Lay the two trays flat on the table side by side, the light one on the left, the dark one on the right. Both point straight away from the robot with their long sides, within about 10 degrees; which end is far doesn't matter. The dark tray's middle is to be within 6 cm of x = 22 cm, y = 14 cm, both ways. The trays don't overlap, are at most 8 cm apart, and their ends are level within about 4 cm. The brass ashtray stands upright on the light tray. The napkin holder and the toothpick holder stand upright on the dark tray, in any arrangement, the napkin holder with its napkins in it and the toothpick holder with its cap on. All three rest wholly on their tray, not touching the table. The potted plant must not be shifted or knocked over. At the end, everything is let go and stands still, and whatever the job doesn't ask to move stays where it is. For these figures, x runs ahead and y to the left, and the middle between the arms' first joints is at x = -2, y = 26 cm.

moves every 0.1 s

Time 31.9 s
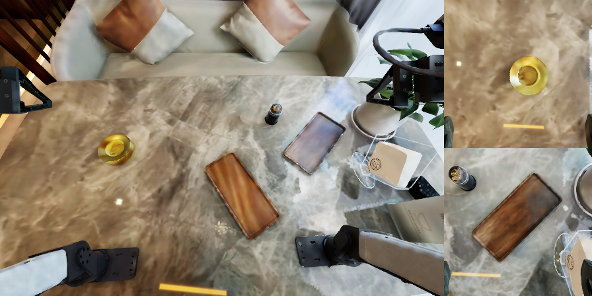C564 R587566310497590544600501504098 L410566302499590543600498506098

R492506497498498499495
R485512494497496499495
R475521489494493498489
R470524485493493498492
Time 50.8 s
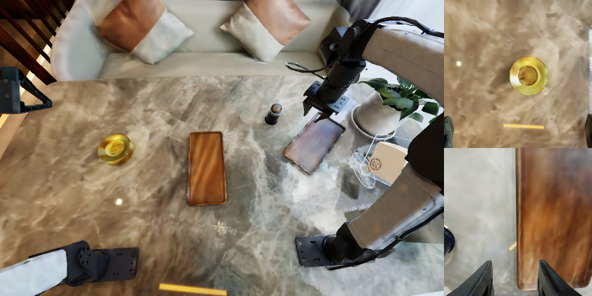C564 R575615333502600499573498432035 L410566302499590543600498506098

R502488500
R500492499
R498494498
R498496499
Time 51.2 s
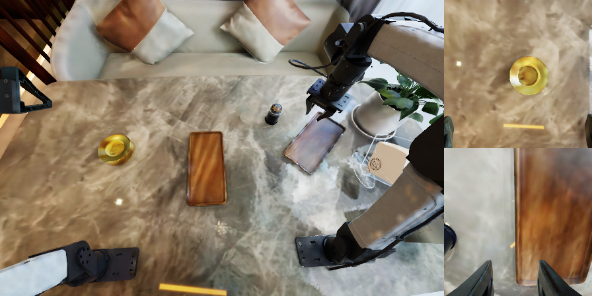C564 R576613332500600498573499432035 L410566302499590543600498506098

R499496500
R499496501
R500496501
R500496501
R500496501
R500497501
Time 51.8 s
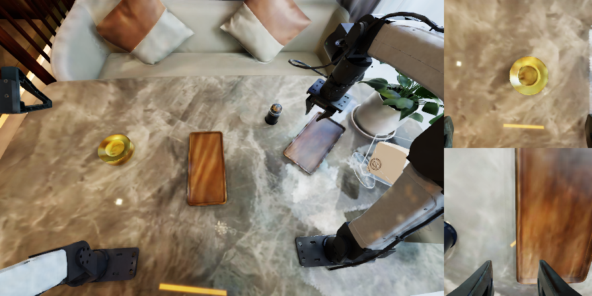C564 R575613332499600498573499432035 L410566302499590543600498506098

R500497501
R500498501
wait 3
R500509500
R501518500
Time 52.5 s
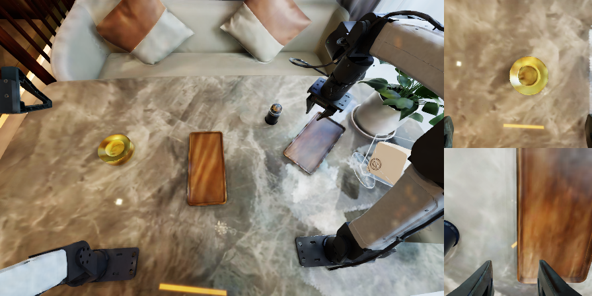C564 R575613333499600499573500432035 L410566302499590543600498506098

R501533499
R501543497
R501538499
R501534503
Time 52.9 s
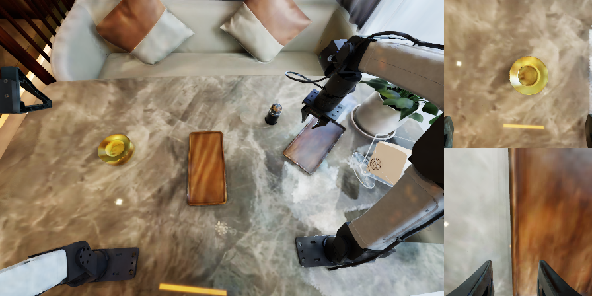C564 R575622331499600498573499432035 L410566302499590543600498506098

R501531505
R502531502
R502530500
R502529499498501499500
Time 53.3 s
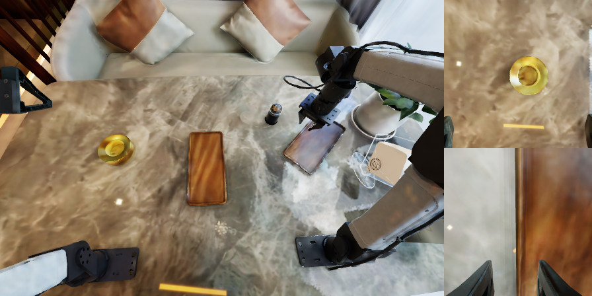C564 R575627332499600502573502432035 L410566302499590543600498506098

R502526498497501499500
R502527496496501499500
R502527495495501499500
R502528493495501499500
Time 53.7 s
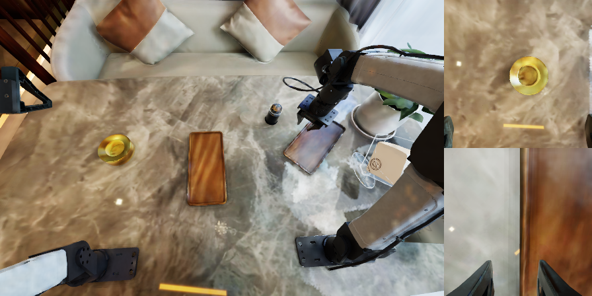C564 R575628333499600504573503432035 L410566302499590543600498506098

R502528493495501499500
R502528493495501499500
R502528494495501499500
R502526494495501499500
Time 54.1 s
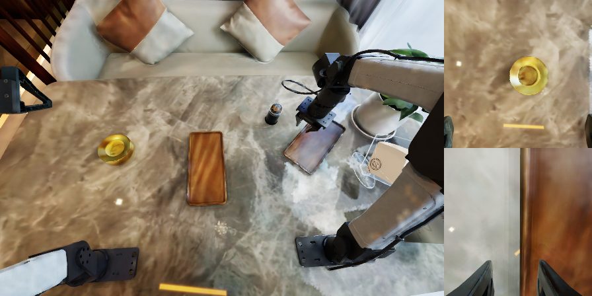C564 R575631333499600504573503432035 L410566302499590543600498506098

R502523493495501499500
R502520492495501499500
R502520492494501499500
R502519491494501499500
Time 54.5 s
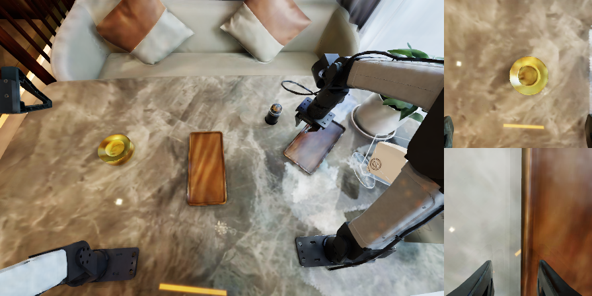C564 R575632333499600504573503432035 L410566302499590543600498506098

R502519491494501499500
R502516492495501499500
R502510495
R502506498
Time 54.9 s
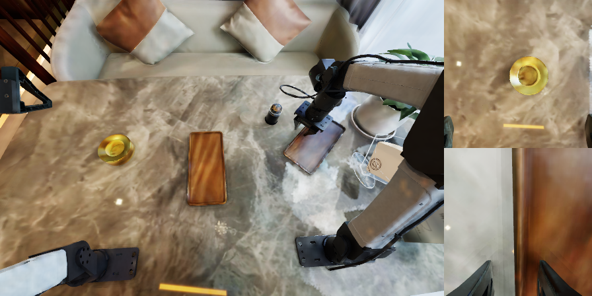C564 R575635332499600500573501432035 L410566302499590543600498506098

R502506498
R502506498
R502506498
R502506498
R502506498
R502506498
R502506497
R502506498
R502506498
R502503498498500500485
R502500498498500499485
R500500499499500500472
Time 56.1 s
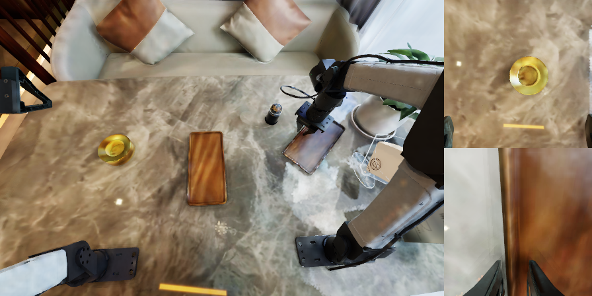C564 R576635331500600499573499431013 L410566302499590543600498506098

R499500500500500501479
R499500500500500500494
R499500500500500500494
R499500500500500500494
R499493500
R499486500
R499475500
R499463500
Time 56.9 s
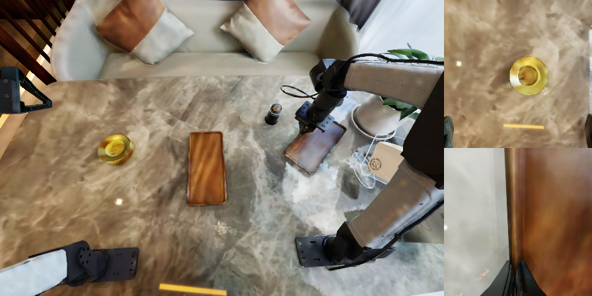C564 R576634331500600498572499431006 L410566302499590543600498506098

R499459502
R499460501
R500468498
R500474497
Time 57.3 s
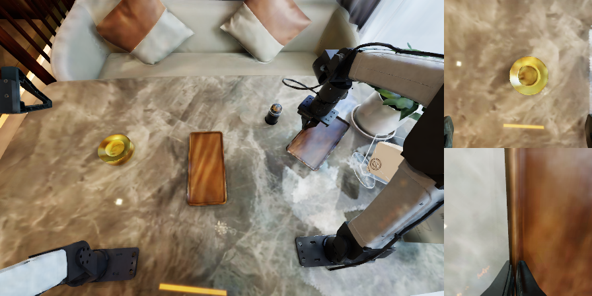C564 R576629331500600496572497431006 L410566302499590543600498506098

R500476499
R499477501504499501494
R499477503504499501494
R499480503504499501494
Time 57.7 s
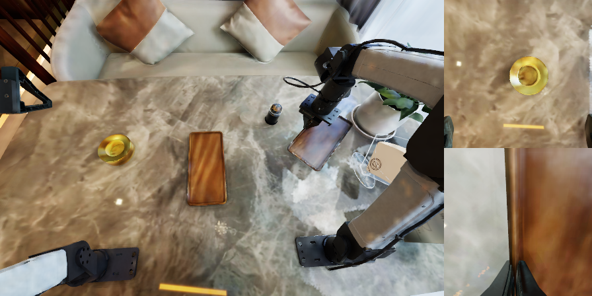C564 R576625331500600497572498431006 L410566302499590543600498506098

R499487502
R499496500
R499501499
R499503500
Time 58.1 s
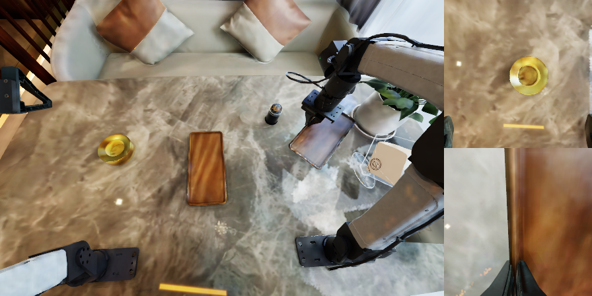C564 R576622331499600499572500431006 L410566302499590543600498506098

R500502501
R500502501
R500502501
R500502501
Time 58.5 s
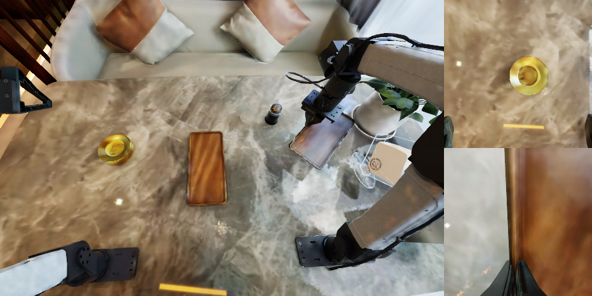C564 R576622331499600499573500431006 L410566302499590543600498506098

R500502501
R500502501
R500502501
R500502501
R495502492500498500494
R489502484500495500494
R482503471500492499494
R476499462500489500494
R475495463502488500494
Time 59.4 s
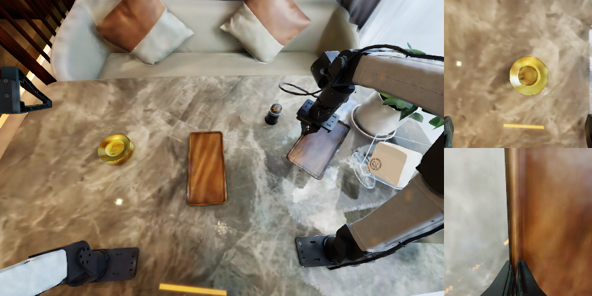C564 R571624322500600496578498437006 L410566302499590543600498506098

R475495466503487500494
R474498467503487500494
R472500465502486500494
R480500474501490500494
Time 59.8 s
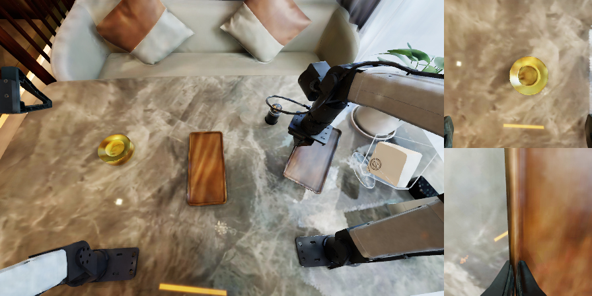C564 R563623313500600498585499448006 L410566302499590543600498506098

R477500478501490500494
R473501479501489500494
R466502473501486500494
R474501477501489500494
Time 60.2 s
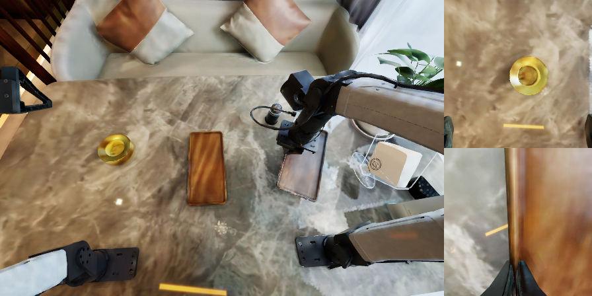C564 R554623306500600498592499461006 L410566302499590543600498506098

R474501483501491500494
R470502486501491500494
R463503486500488499494
R470503489500490499494
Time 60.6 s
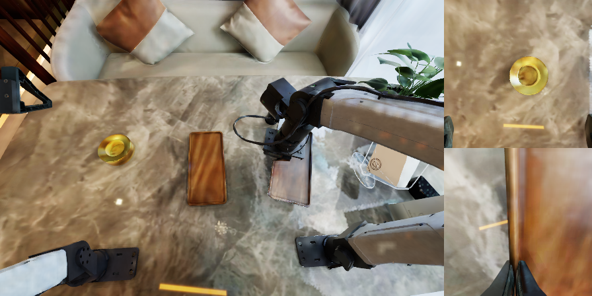C564 R541623300499600499597500477006 L410566302499590543600498506098

R470503494500491499494
R468504496500491499494
R461504497500489499494
R468504496500491499494
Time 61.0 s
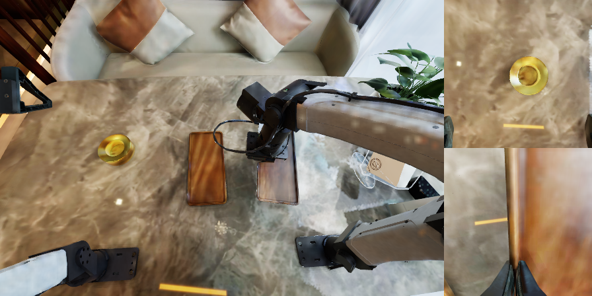C564 R530624299499600499600501490006 L410566302499590543600498506098

R469506496500491498494
R471507496499491498494
R471507497499491498494
R477512495499492498494
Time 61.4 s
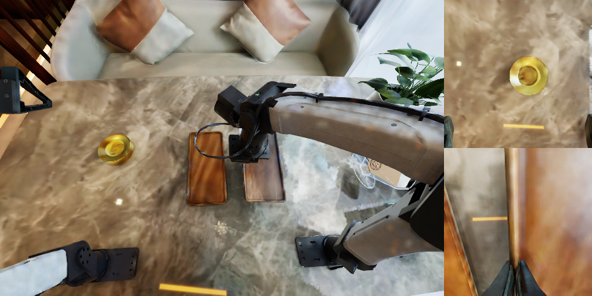C564 R519625299499600500600501500006 L410566302499590543600498506098

R485516495499494498494
R493514497499496498494
R496516499
R497515499
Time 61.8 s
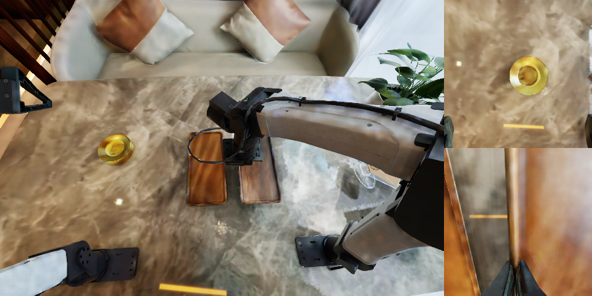C564 R516628298499600499600501504006 L410566302499590543600498506098

R498517499
R500517497
R502518495
R503518494
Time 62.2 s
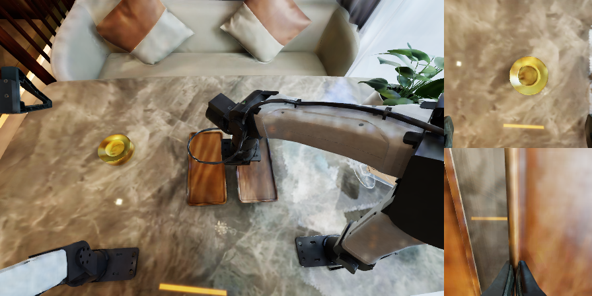C564 R515630299498600500600502504006 L410566302499590543600498506098

R503518494
R503519494
R503517494
R503515494
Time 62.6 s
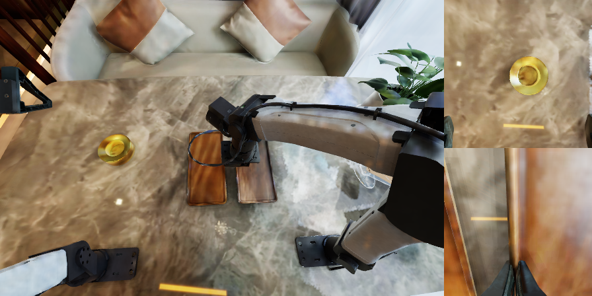C564 R515633299498600500600502504006 L410566302499590543600498506098

R503512494
R503510494
R504510494499499497494
R504510493499499497494
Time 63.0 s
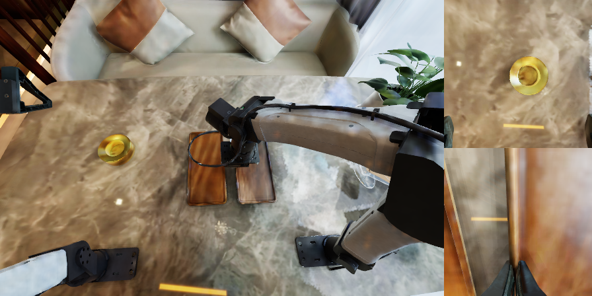C564 R515634299499600500600502504006 L410566302499590543600498506098

R504509495
R503505497
R502502500
R502502500
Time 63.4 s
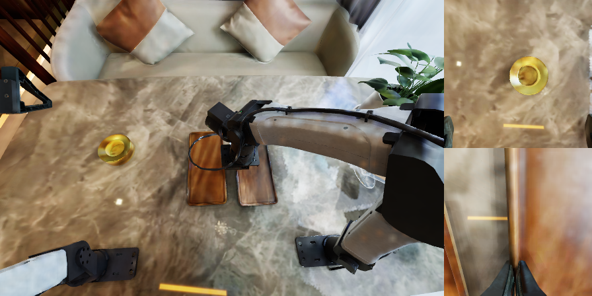C564 R516635298500600500600500505006 L410566302499590543600498506098

R502501499
R501501499
R501501499
R502501499
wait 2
R501501499
hold
R501500499499500500514
R501498499499500500514
R502488499499500500512
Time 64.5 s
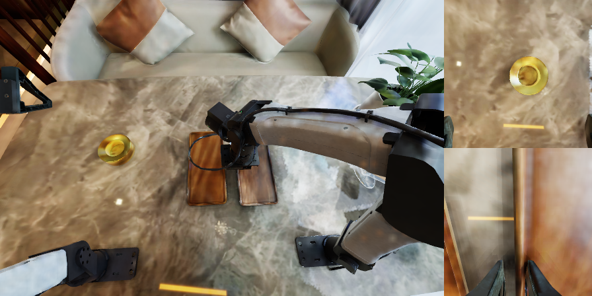C564 R516635298500600500600500505018 L410566302499590543600498506098

R502478499
R502464500
R498450504502500501500
R505448516509500503509
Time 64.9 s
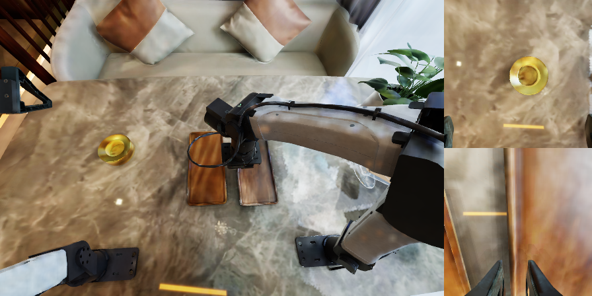C564 R517630297503600497600497505021 L410566302499590543600498506098

R517451524514500504509
R517464520512500503500
R523475527515500502512
R526485530517499501512
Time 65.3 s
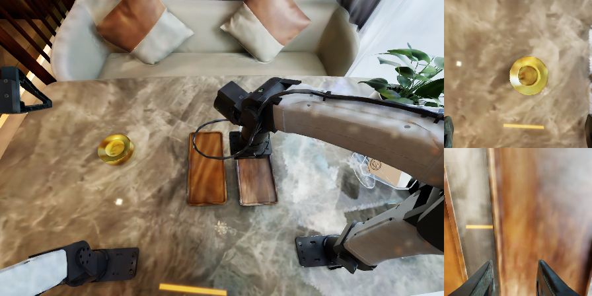C564 R521622302501600507600499505033 L410566302499590543600498506098

R526487533519499502506
R525483541523499504512
R523480547526498505512
R520480545525498505506
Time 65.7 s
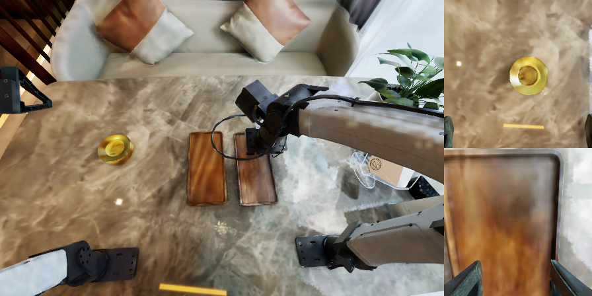C564 R534623309503598521600496504050 L410566302499590543600498506098

R521479547526498505512
R520478549527497505512
R519478547526497505507
R516476546526498505511
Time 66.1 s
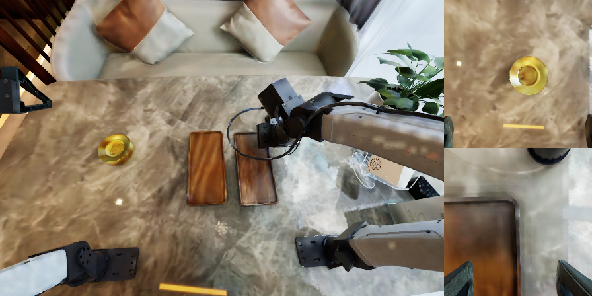C564 R543623318502593537600496504065 L410566302499590543600498506098

R512475542524497505510
R509474539522498505505
R506473535520498504500
R504474532519498504500
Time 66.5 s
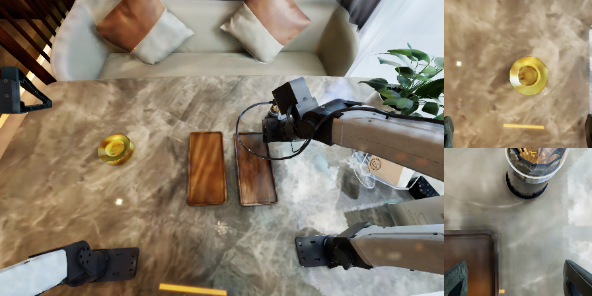C564 R548623325501588548600497505072 L410566302499590543600498506098

R501475525516498504500
R501475523514499504505
R501474523514500504505
R502475523514500504500
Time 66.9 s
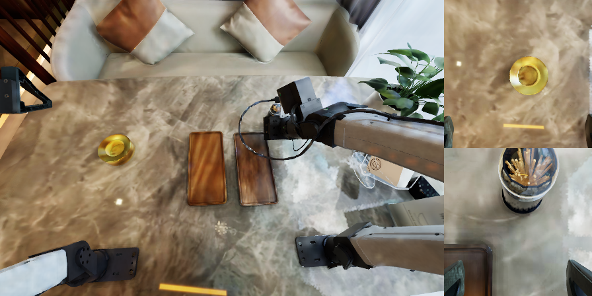C564 R549623328500585552600497506077 L410566302499590543600498506098

R504476521514500504500
R504476521513500504500
R502475520513500504500
R499475519512499504500
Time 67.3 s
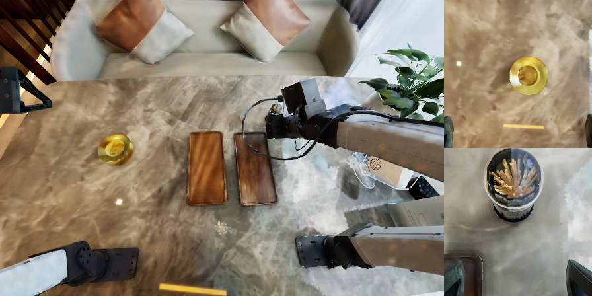C564 R552623330500583555600496505077 L410566302499590543600498506098

R497476516511499504500
R496476515510499504500
R497476514509500504500
R497476513509500504500
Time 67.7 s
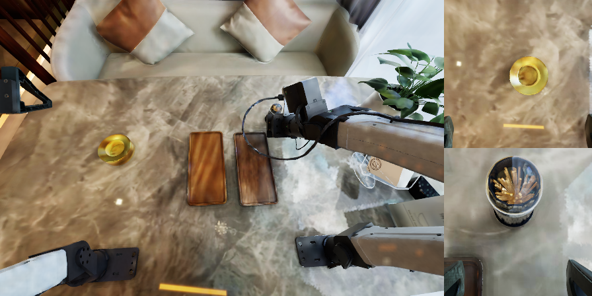C564 R552621331499582558600497506077 L410566302499590543600498506098

R497479512508500504500
R496484510506500503500
R496491507503500502500
R497495504
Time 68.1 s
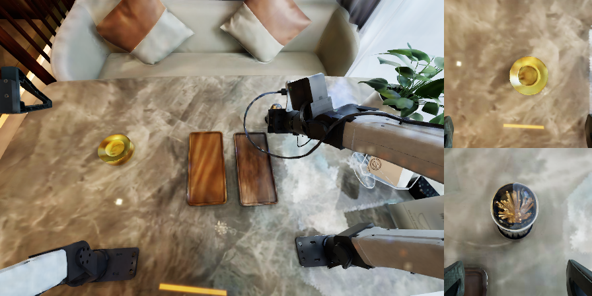C564 R551618333498578562600499505077 L410566302499590543600498506098

R498496503
R498499501
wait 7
R500502499
hold
R501508505
R501514512
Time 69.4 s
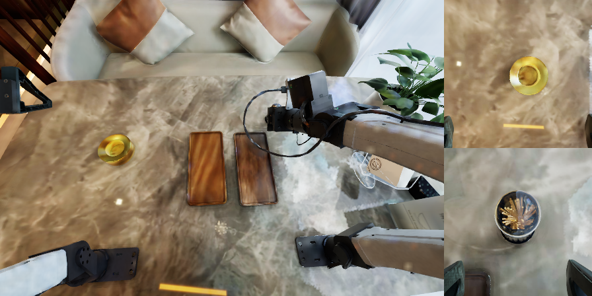C564 R551617335497578563600500505077 L410566302499590543600498506098

R501523519
R501526524
R500518520
R499512519503499500500
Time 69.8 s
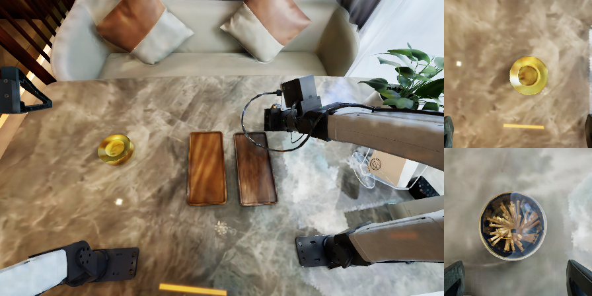C564 R551625339498580560600499504077 L410566302499590543600498506098

R498509518504499501500
R499510518503499500500
R500512515
R500508511
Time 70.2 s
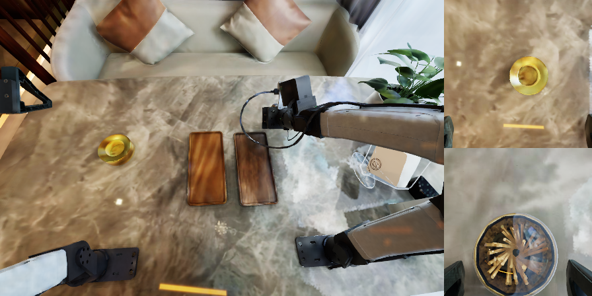C564 R551628343498579561600499505077 L410566302499590543600498506098

R500507509
R501507509
R501509509
R501510509
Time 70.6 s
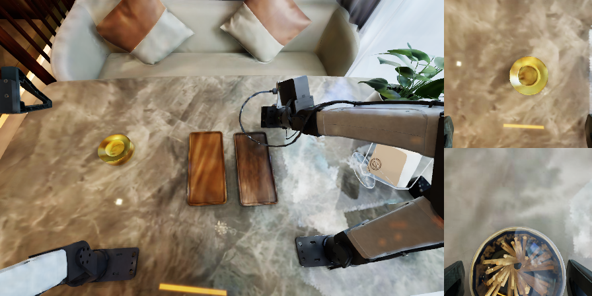C564 R550630346497578562600500505077 L410566302499590543600498506098

R501510508
R501508507
R502505505
R502503504
